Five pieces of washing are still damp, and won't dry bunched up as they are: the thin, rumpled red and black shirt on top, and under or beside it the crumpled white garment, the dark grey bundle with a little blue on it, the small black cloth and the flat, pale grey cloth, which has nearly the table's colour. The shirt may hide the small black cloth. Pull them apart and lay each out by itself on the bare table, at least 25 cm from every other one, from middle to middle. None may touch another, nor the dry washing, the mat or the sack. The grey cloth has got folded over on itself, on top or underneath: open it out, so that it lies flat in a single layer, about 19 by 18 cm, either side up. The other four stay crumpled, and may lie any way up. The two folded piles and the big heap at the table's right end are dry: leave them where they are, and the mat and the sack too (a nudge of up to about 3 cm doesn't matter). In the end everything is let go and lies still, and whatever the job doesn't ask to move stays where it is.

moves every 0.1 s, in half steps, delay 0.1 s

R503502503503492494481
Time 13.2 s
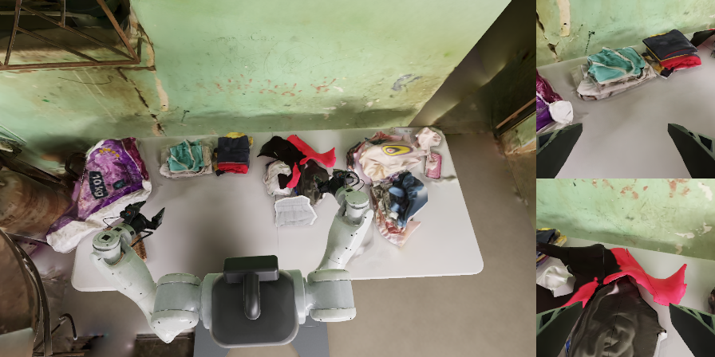C567 R555781375472558576594502533080e544776262 L384781341528561574593500464080e415770239

R507502507507486490481
R513504509509480484489
R517506510510476480500
R522506512510474477500
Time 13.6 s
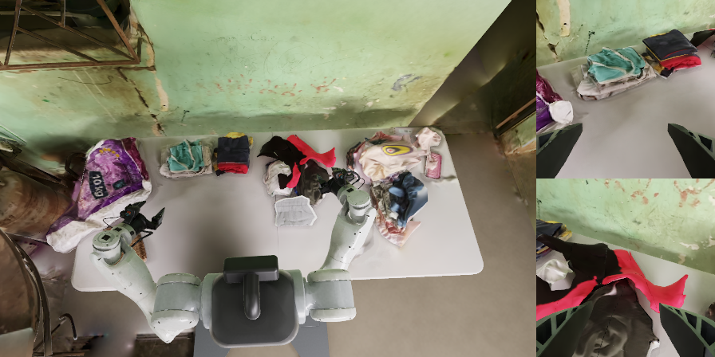C567 R557781377467556576588489546061e549775262 L384781341528561574593500464080e415770239

R520506513512472478500
R519504512512472478500
R519506512510474477500
R518504513510474477500e558482504
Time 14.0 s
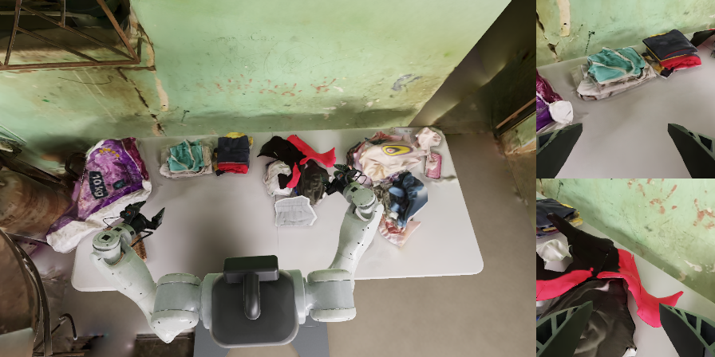C567 R560782379461556573574471561061e558773264 L384781341528561574593500464080e415770239

R518504513510474480500e561478504
R526508510510474477500
R523508510510472477500
R520504513512472478500
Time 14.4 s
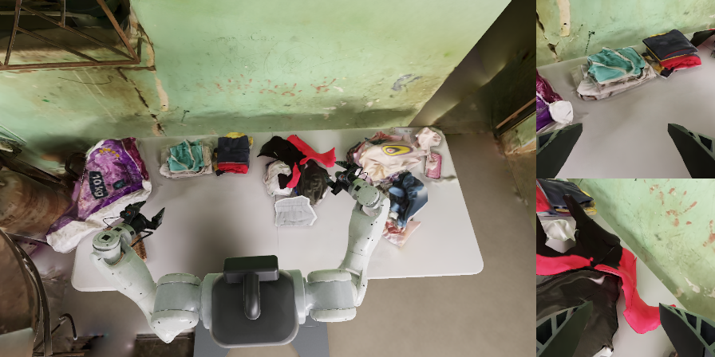C567 R563784382455556570554455571061e567769265 L384781341528561574593500464080e415770239

R522504515512474478500
R520504513512474478500e547472513
R518502513512474478500e547468513
R525504512510474477500
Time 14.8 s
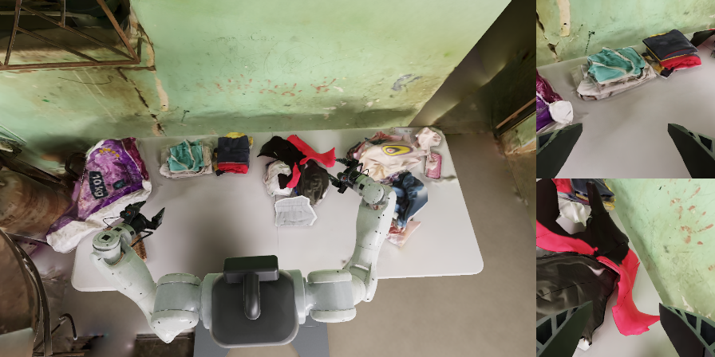C567 R566785384450557565530441575061e575764269 L384781341528561574593500464080e415770239

R523502513510474477500
R522502515512474478500
R521502516512474478500
R523502516512474478500
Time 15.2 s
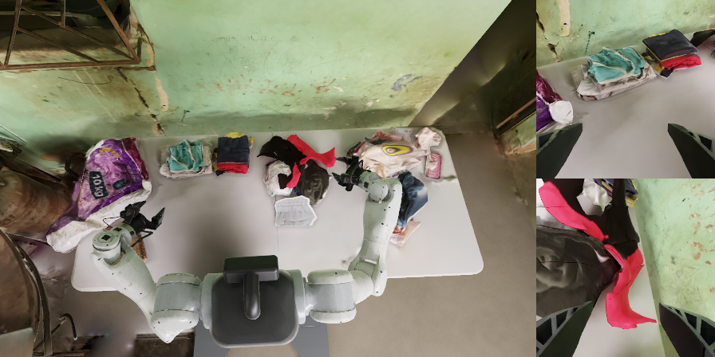C567 R569786386447560559504432573061e580759273 L384781341528561574593500464080e415770239

R522500517513474477500
R522500517513474477500
R519498515512476481500e524470524
R515496511508486488500e520474513
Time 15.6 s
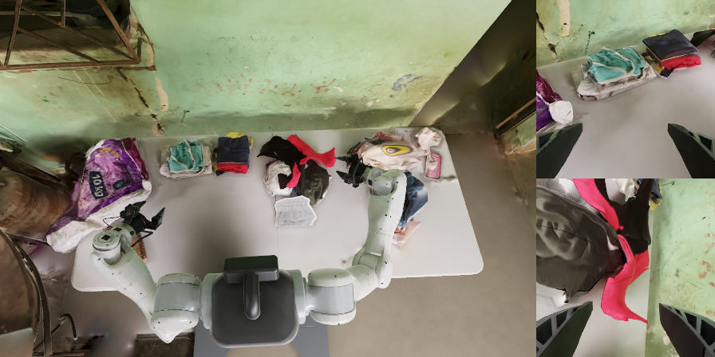C567 R572787389445563554479426564061e584755278 L384781341528561574593500464080e415770239

R517498508505490488500
R513502506506486487500
R512500508506486487500
R510498509505490491500
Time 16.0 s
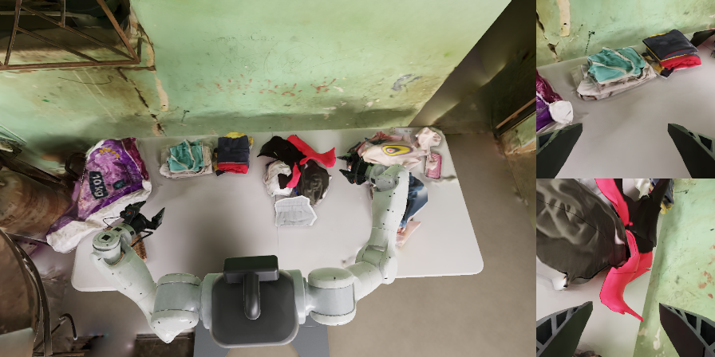C567 R575787390445566552467426559061e586751281 L384781341528561574593500464080e415770239

R510498509505490491500e516476512
R509500508507486490500e519472512
R516500504504490490500
R510496504
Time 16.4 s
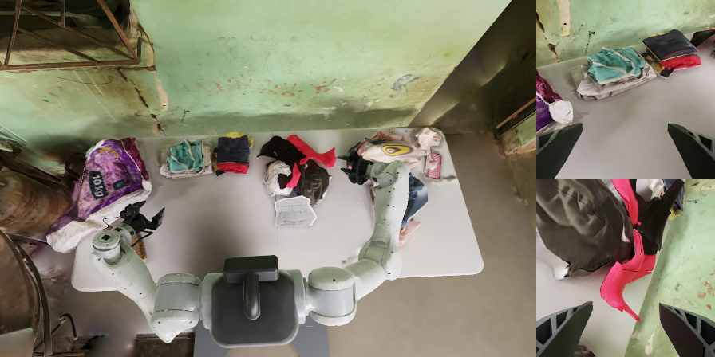C567 R576788391445567550458426553061e588748283 L384781341528561574593500464080e415770239

hold
hold
hold
R492520515500500500516
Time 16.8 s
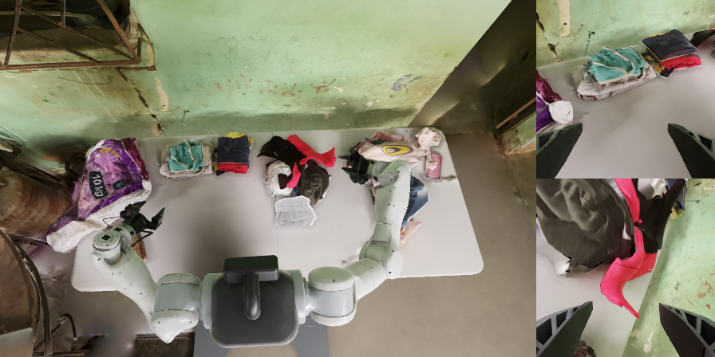C567 R576787392445567550457426553061e587748284 L384781341528561574593500464080e415770239

R483540528500500500516
R466546534500500503509
R465540533
R476522521e498490517
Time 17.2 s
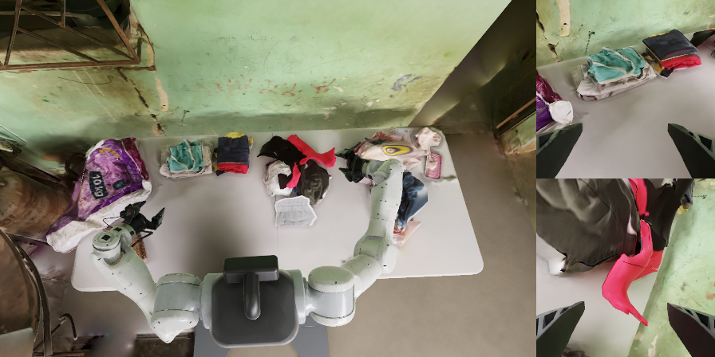C567 R572796397446568550457427553076e584748288 L384781341528561574593500464080e415770239

R478518518e502488515
R490518517
R487518518
R485512513
